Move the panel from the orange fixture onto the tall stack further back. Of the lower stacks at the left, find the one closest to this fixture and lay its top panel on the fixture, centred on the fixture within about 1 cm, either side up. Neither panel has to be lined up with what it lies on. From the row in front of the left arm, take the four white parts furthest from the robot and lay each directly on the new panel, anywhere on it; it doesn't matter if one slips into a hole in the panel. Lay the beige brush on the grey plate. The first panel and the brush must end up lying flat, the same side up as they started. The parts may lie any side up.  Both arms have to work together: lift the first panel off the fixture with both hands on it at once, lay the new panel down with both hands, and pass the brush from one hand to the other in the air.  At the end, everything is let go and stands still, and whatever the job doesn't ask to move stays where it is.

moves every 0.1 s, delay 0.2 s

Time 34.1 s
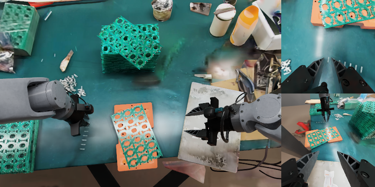C567 R537687301428568514519500598050e603586244 L453716311526597504514500401018e389600278

L502505497
L501506496
L500500500500500500500
L500500500
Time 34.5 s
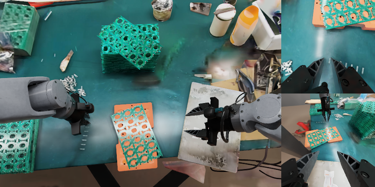C567 R537687301428568514519500598050e603586244 L454716312526596505514501401018e389600278

hold
L500502499
L500502498500500500483
L500502498500500500483
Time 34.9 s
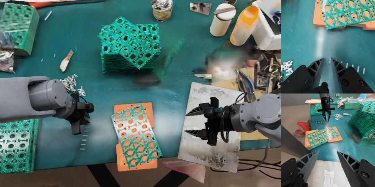C567 R537687301428568514519500598050e603586244 L454716312526596505514501401018e389600278

L500502497499500500494
L500502497
L500501497
L500501497
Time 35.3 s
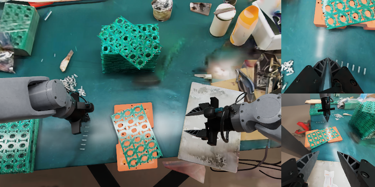C567 R537687301428568514519500598050e603586244 L454716313526596505514502401002e389600278

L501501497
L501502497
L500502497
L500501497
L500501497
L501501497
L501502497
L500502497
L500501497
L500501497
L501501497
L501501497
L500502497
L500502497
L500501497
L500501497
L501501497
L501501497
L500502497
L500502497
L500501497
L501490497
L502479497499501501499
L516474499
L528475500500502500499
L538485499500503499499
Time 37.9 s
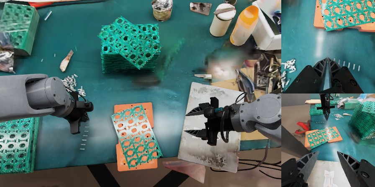C567 R537687301428568514519500598050e603586244 L454711312525597504514500401002e389598278

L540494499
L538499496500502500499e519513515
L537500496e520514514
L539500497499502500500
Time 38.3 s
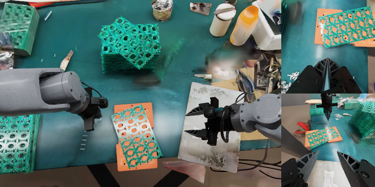C567 R537687301428568514519500598050e603586244 L468706312526597504512501401000e394598282

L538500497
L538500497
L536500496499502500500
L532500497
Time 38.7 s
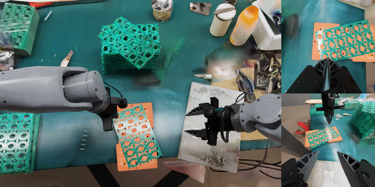C567 R537687301428568514519500598050e603586244 L482705312525597504511501401000e403603288

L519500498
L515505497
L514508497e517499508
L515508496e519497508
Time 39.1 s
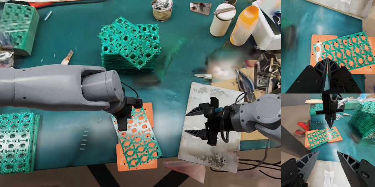C567 R537687301428568514519500598050e603586244 L493705312525597503509500400000e411605292

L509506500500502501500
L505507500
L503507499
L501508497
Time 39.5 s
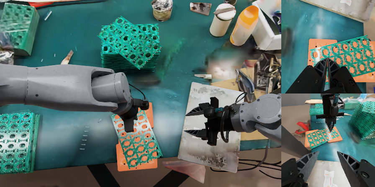C567 R537687301428568514519500598050e603586244 L497708312525597502509500400000e416605294

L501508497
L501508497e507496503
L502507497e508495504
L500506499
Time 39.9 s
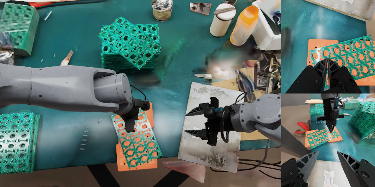C567 R537687301428568514519500598050e603586244 L498711311526597502509499400000e418606295

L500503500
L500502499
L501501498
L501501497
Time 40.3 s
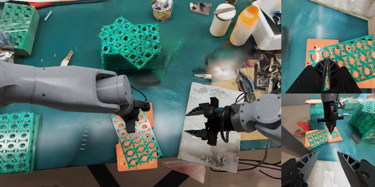C567 R537687301428568514519500598050e603586244 L498712312525597502509500400000e419605296

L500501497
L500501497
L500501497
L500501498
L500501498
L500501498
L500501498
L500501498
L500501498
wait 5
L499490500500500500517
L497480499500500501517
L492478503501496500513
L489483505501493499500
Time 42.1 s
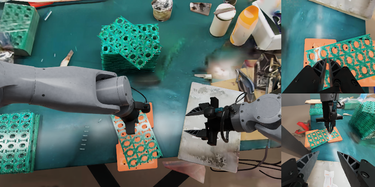C567 R537687301428568514519500598050e603586244 L497710310524597501508499400010e419604295

L484491504500488500500e482494494
L484494504501484500500e483498493
L480498502501482500500
L478500500500482499500
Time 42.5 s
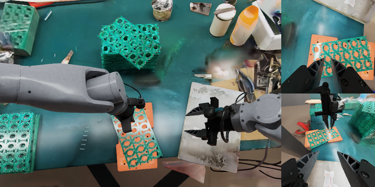C567 R537687301428568514519500598050e603586244 L493705311524597505521499402017e412602293

L476501500500482499500
L476500501500482499500e480499489
L477500500500482499500e482497489
L475500502500483500500
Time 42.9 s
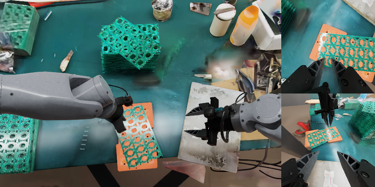C567 R537687301428568514519500598050e603586244 L484705311522597511546500411017e404604289

L477500502500483500500
L479501502501482500500
L481502501500486500500
L483503500500490500500
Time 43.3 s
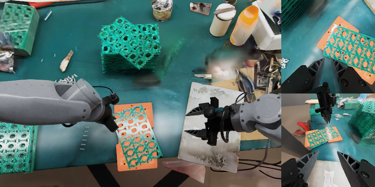C567 R537687301428568514519500598050e603586244 L475706311519597516567500425017e397603284

L485503502501493500500
L491502501500496499500
L493502501
L493503501
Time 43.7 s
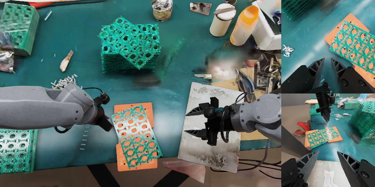C567 R537687301428568514519500598050e603586244 L469707311517597519576500435017e393604281

L492504501
L492504501
L493503502
L493503502
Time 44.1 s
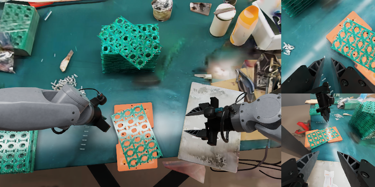C567 R537687301428568514519500598050e603586244 L467708310517597519576499435017e392604279

L493503502
L494502502
L497501502
L498500502
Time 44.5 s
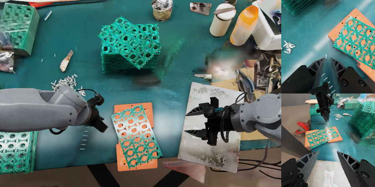C567 R537687301428568514519500598050e603586244 L465709310517597519576499435017e391604278

L498500502
L499500502
L499500502
L499500502
L499500502
L499500502
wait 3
L499506501
L499510502
L500512500
L500508500
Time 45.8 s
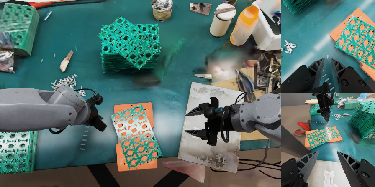C567 R537687301428568514519500598050e603586244 L464710312517597519576499436017e391604278

L501506500
L502506501
L502506500
L501506500
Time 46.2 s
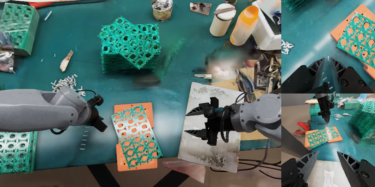C567 R537687301428568514519500598050e603586244 L464713312517597519577499436017e392606279

L501505500
L501504500
L502504500
L501503499500500500484
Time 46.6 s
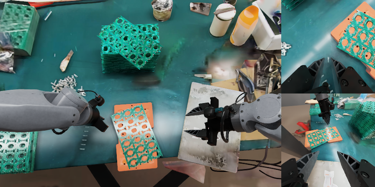C567 R537687301428568514519500598050e603586244 L464715313517597519577499436017e393607280

L501502499500500500484
L501501498500501500494
L501501498
L500501498
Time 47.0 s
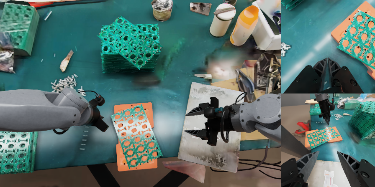C567 R537687301428568514519500598050e603586244 L464716313517597520577500436002e394607280

L500501498
L500501498
L500501498
L500501498
L500501498
L500501498
L500501498
L500501498
L500501498
L500501498499500501506
L500501498
L500501498
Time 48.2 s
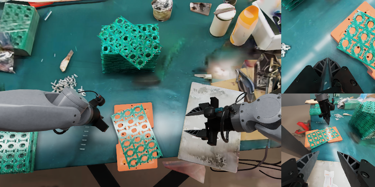C567 R537687301428568514519500598050e603586244 L464716313517597520576500435002e394607280

L500501498
L500501498
L500501498
L500501498
L500501498
L500501498
L500501498
L500501498
L500501498
L500501498
L501489498499503500500
L501477498499506500500
L513472502501510500500
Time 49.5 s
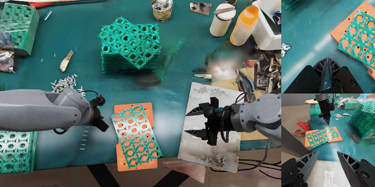C567 R537687301428568514519500598050e603586244 L464716312516597519576500435003e394607280

L525473503501512499500
L536482502501512499500
L539491502501510499500
L540496500501510500500
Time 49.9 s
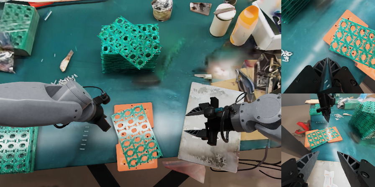C567 R537687301428568514519500598050e603586244 L470707312519597516566499425003e395603282

L539497500501510500500
L537497500500509500500
L532497500500508499500
L523498500500505499500
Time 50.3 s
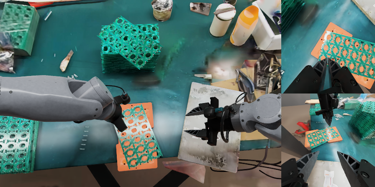C567 R537687301428568514519500598050e603586244 L485706312521597514556500417003e405604289

L517502500501504500500
L515505500500504500500
L514506499500504500500
L508504500
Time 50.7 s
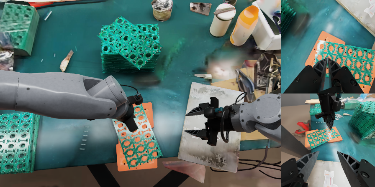C567 R537687301428568514519500598050e603586244 L494706312522597512549500413003e412605293

L505505499e510495505
L502507500e509495504
L501506502
L501505502
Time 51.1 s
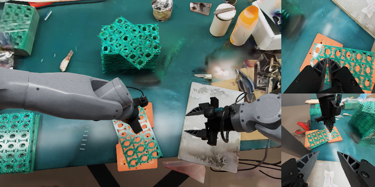C567 R537687301428568514519500598050e603586244 L497708311523597511547499412003e416606294

L502505500
L501506499
L502506499
L501503500
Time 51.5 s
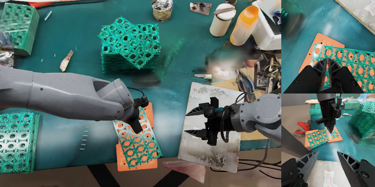C567 R537687301428568514519500598050e603586244 L497710312522597512547500412003e418606295

Le503496502
Le503496502
hold
hold
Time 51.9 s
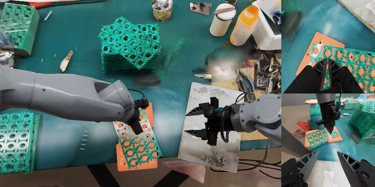C567 R537687301428568514519500598050e603586244 L498712311522597511547499412003e418606295

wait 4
L500500500500500500515
L500500500500500500515
L500500500500500500510
hold
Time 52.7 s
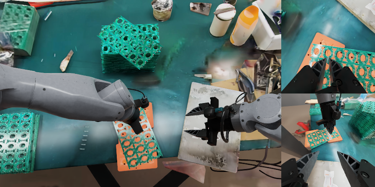C567 R537687301428568514519500598050e603586244 L498712312522597512547500412011e419606295

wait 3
L498489499
L496478499499500501500
L483479499500504500500
L471485499501508499500
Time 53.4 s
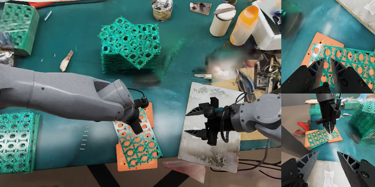C567 R537687301428568514519500598050e603586244 L497709311522597511547499412016e417604295

L460496496500509501500
L461500497500508501500
L461502496500507500500
L474501498500504500500
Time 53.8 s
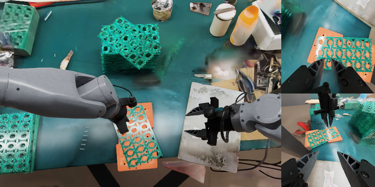C567 R537687301428568514519500598050e603586244 L486705310524597509536500407016e408598292

L474501497500505501500
L469500496500508500500
L461502496500507500500
L474501498500504500500
